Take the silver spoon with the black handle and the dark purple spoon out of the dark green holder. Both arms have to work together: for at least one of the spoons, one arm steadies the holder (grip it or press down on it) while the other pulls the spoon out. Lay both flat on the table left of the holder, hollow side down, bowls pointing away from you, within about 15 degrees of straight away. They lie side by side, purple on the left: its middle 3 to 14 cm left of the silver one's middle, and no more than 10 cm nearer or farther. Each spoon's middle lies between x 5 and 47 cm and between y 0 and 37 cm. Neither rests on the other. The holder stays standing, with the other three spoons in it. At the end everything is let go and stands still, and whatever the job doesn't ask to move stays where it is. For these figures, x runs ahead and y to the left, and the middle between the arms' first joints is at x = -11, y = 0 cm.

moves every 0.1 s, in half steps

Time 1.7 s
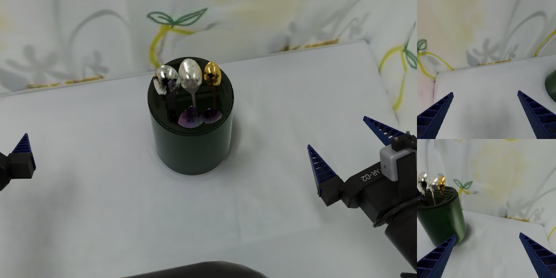C570 R550664313455527585589500547104e605614197 L415665311495558581600503504103e424660203

R488500502502496500460 L524500503506506499460
R475498507502492502460 L548500506510512497460
R464498510502488502460 L568502505513516494460e485496460
R461498509502488502460 L572500507515518494460e473492456
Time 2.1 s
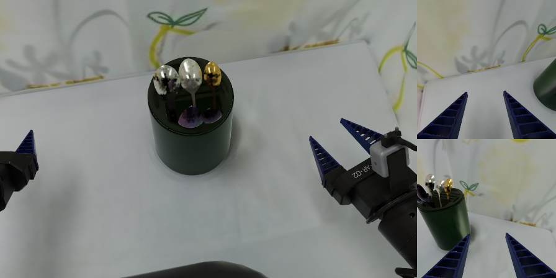C570 R545663315450526583585500552051e606615201 L425664313504550586600501495051e424660198

R465500508502488502461 L566504503512516498462
R461500509504488502477 L568504505515516496478
R456500510504486502492 L572504507515518494493e478492471
R454498512504484502500 L572508505513518494500e467490478
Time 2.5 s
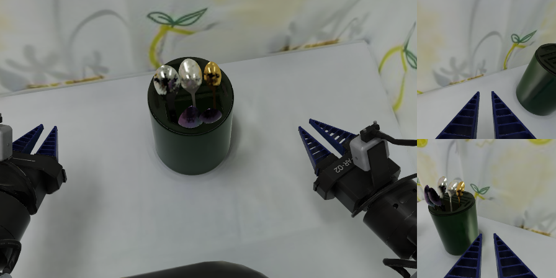C570 R537663316442523578580500560020e608616208 L439663315516539591599498483021e422659192

R454498512502484502500 L572506505515518496500
R454498510502486502500 L574506506515518496500
R454498510504486502500 L572506505515516496500
R454500510503486504500 L572506505515516494500e482496500
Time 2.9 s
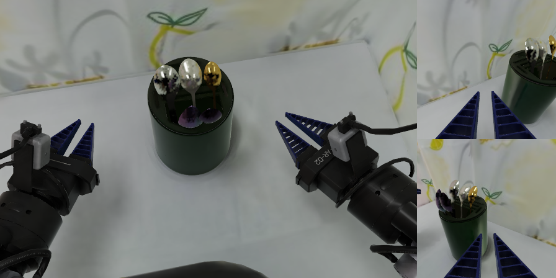C570 R527663319433520572573500568020e609617218 L454663316528527592596498471021e421659190

R454500512503486504500 L574506506513518494500e475494507
R456498510504486502500 L572504505514518498500
R464498510502488500500 L566502506515516496500
R473500507502490500500 L554504505511514495500
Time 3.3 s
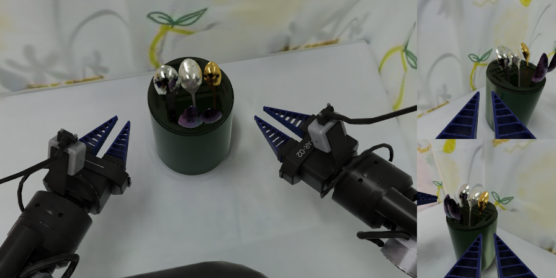C570 R519662321427518566567500574020e609618226 L468663318540516590592498460021e418658192

R477500505502492502500 L542504503508512499500
R483502504 L536502503506508499500
R487500504500496500500 L530504502506506499500
R492500501 L518502502
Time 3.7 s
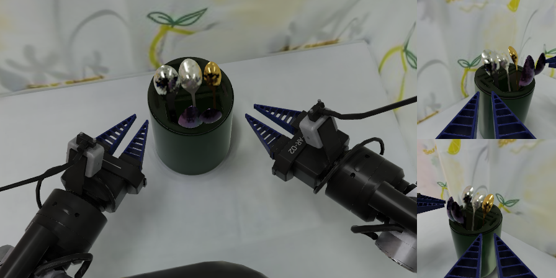C570 R516662321424517563564500577020e608619230 L474663318545511589589500455021e418658195

R494500501502496500500 L514502502502504500500
R492502501 L516500502502504498500
R494502503 L516502500502504498500
R494500501 L514502500502504500500
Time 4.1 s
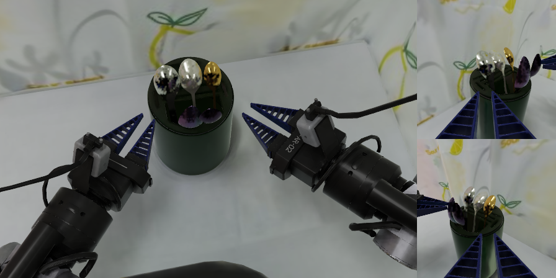C570 R515662322423516562563500578020e608619231 L477663319547509588588500453021e417658196

R494500501500498500500 L512502502502504500500
R492500501 L512500502504504499500
R494500503500496500500 L512502500
R496502501 L508504499
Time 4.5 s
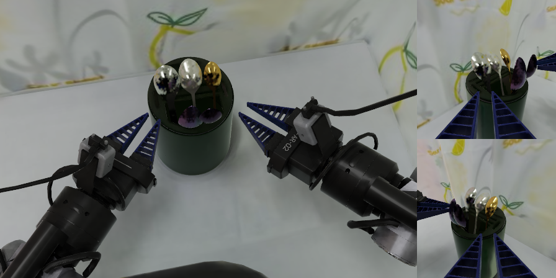C570 R513662322422516561561500579020e608619233 L479663319549507587587500451021e417658198

L504502501
hold
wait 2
R489506509 L512506514500498500500
R478510517 L521512527500496500500
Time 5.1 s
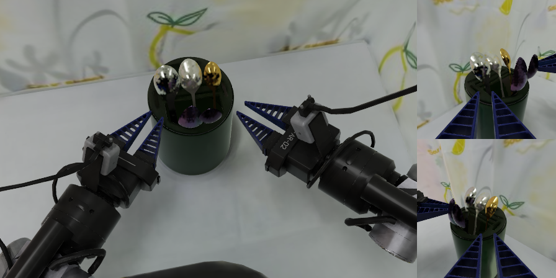C570 R512663323422516560561500579020e607620235 L481664321548507587588500452021e419659199

R484508512 L516510518
R487510510 L510508515500498500500
R484516512 L512506520
R482516514 L513506522500496500500
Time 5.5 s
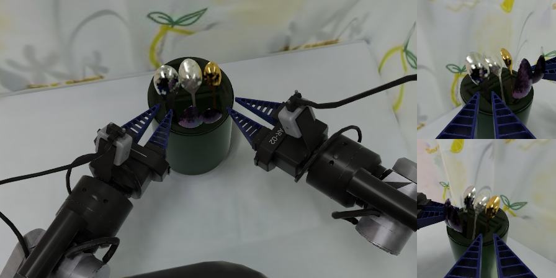C570 R508665326422516560561500579020e605623237 L484666325546507588588500453021e424660202

R486514512 L510506519
R491508507 L505504511e504500513
R498508502 L501504510
R500512500 L507502509
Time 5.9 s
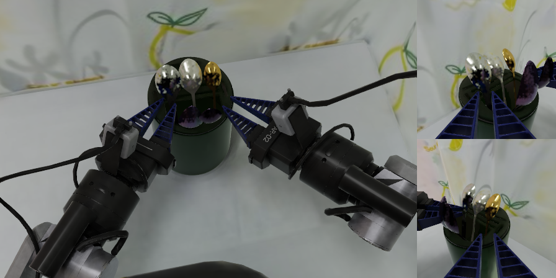C570 R507667327422516560561500579020e604625239 L485666327545507589589500454021e426661204

R500512502 L507502511
R498512502 L507502511
R498512500 L505502511
R500510500 L503500508
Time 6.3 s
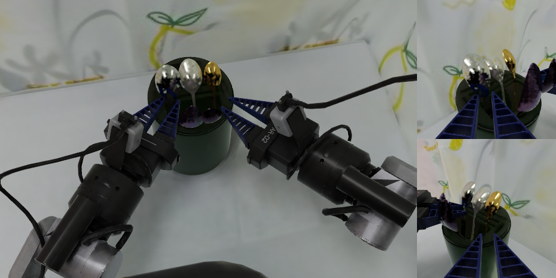C570 R506668327422515560561500579020e603626239 L486667329546507589589500454021e427661206

R502510498 L499500504
R502510498
R502510498
R502510498
R504510499
R504510499
R502510498
R502510498
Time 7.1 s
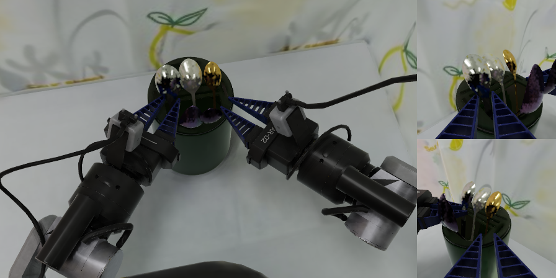C570 R506668327422515560561500579020e603627239 L486667330546507589589500454021e427661206

R504510499 L500500500500500500479
R504510499 L500500500500500500479
R504510499 L500500500500500500485
R504510499 L500500500500500500485
R502510498 L500500500500500500485
R504510499
R504510499
R504510499
R504510499
R504510499
R504510499
R504510499
R504510499
R504510499 L502494500500506502490
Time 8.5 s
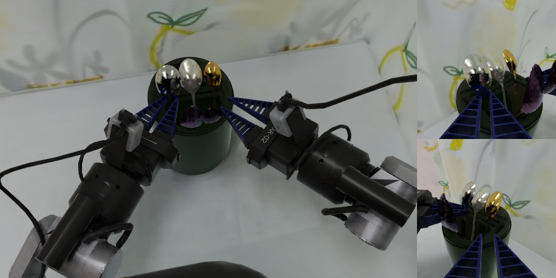C570 R506668327422514560561500579020e603627239 L486667330546507588589500454015e426660207

R504510499 L502486498500510502490
R504510499 L506472499501514504490
R504510499 L512460500503516504490
R504510499 L516444500505514505490
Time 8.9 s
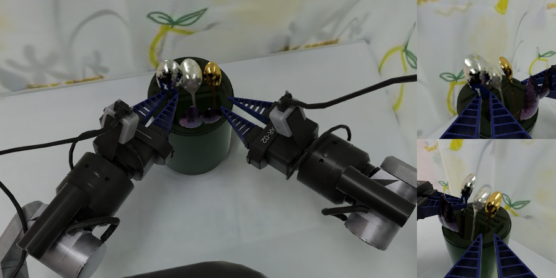C570 R506668327422514560561500579020e603627239 L487661330554509584584503446015e418658213

R504510499 L520436499507512507490
R504510499 L522428501507504507490
R504510499 L522426503507498507490
R504510499 L518438502506498503490e516502518
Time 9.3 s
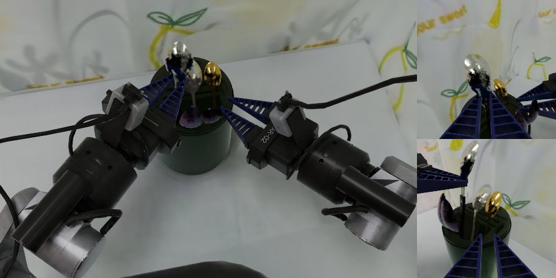C570 R506668327422514560561500579020e603627239 L491649330555508583583510445015e419657217

R504510499 L509438505504494499490e518500520
R504510499 L507432507502490498490
R504510499 L509418507503490494490
R504510499 L489426511494492487490
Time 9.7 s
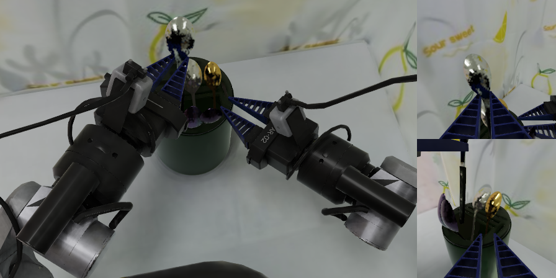C570 R506668327422514560561500579020e603627239 L491636332549508587587507450015e424657222

R504510499 L468432510486492482490e486482545
R504510499 L464440510488492484490e472478545
R509498493 L459476491487494494490
R514488488500500498500 L449510475480494501490
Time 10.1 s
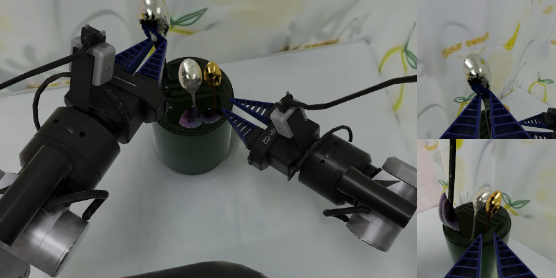C570 R507668326422515560561500579020e603626238 L483629332545515588589494455015e420654227

R514478486502500500500 L439522470477494503490
R502480482507500505500 L456532464480496501490e453490488
R495488477513498508500 L471546460478498501490e462494479
R491496475515498508500 L482556455478500501490
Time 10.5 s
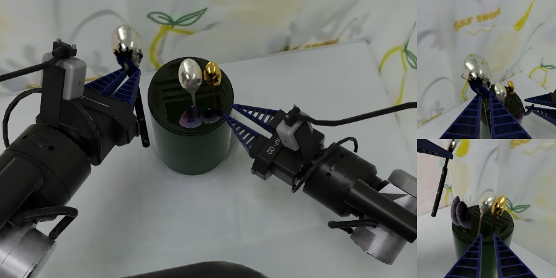C570 R507665322421509560560496580020e604627233 L474638324542530586591488459015e413653224

R498498488510500503500 L487532472486498498490
R498498488508502503500 L494538471484498498490
R496496483511500506500 L497548463480500495490
R493498477511500507500 L496558455476500495490
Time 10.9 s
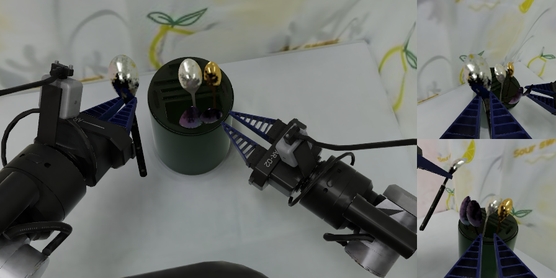C570 R506665319420502561560492579020e601631229 L472647318542540581591481463015e412654220

R498500486508500503500 L496538471484500498490
R498500488508500503500 L500536472486500496490
R496498487509502505500 L501550462481500493490
R494500485509502505500 L500562456474500495490
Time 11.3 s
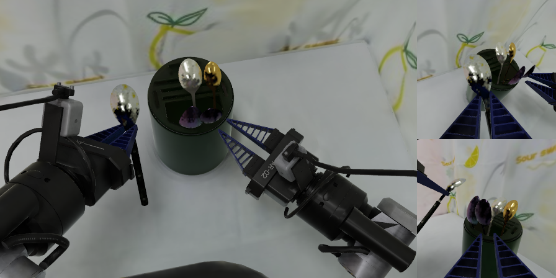C570 R505665316421496561561489579020e599635225 L472657311543549576590473466015e411655215

R495500489506500503500 L502540472484500496490
R494502497502504502500 L504540472484500496490
R490504503502508500500 L505554462478500495490
R489504505502510500500 L504564456476500495490
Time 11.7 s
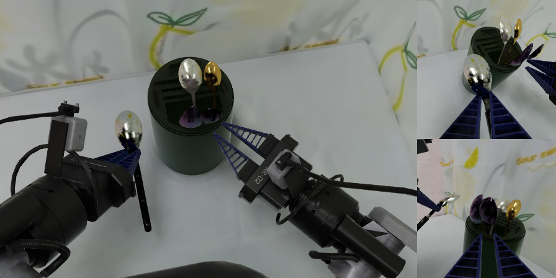C570 R503666315423494564564488576020e596638222 L472666304544558569589466471014e411656210

R494498503502508502500 L502542470484500496490
R496498503 L502542470482498496490
R495498507 L505552464478498495490
R493500511 L506564456474500495490
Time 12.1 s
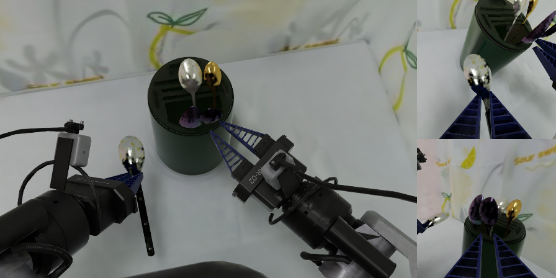C570 R502666316425493566566489574020e593641220 L472677297546565561589460477014e411656206

R493498507502502500500 L506542471484500496490
R493498505 L502542472484498498490
R493498505 L503554464478498497490
R493498509 L505564458474500497490
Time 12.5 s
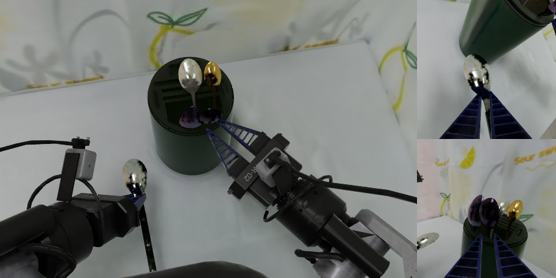C570 R500666317425493566567488574020e592642221 L473687291546572552588455484014e412657203

R495498505 L506542472484500498490
R495498505 L503542474484500502490
R495498505 L502556468478498501490
R493498507 L503564464475498503490
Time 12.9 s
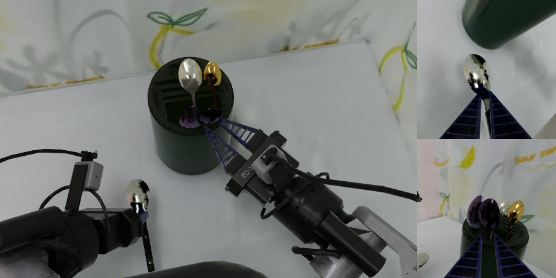C570 R499667318425493566567488574020e591643222 L472697285545579541589454492014e413657203

R496498503 L503542474484500502490
R496498503 L503540480488500502490
R496498503 L502544482488500502490
R495498505 L502544482488502502490
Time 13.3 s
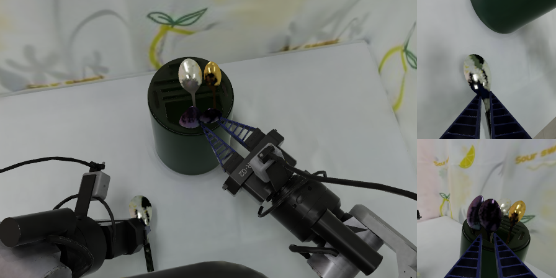C570 R498667319425493566567488574020e591644223 L472707281543584533590456497014e414658203

R498498504 L502536486490502501490
R498498504 L504528488492500501490
L505514495
L504512497
